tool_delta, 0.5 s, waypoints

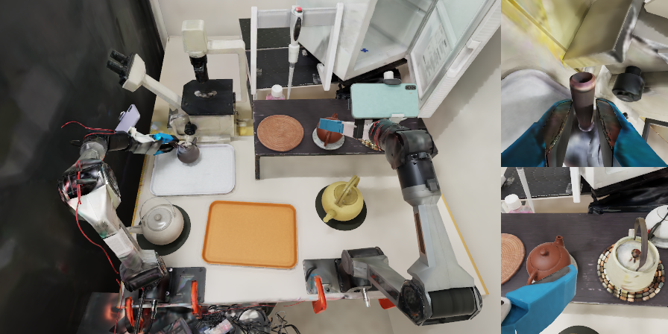R 254 604 533, -3 61 79, 100 2 2, 111. L -305 845 657, 40 71 59, 62 -68 40, 23. Camera 905, -1 84 54, 100 1 0

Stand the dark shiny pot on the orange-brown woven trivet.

R500500500500500500501 L491532461501501500477
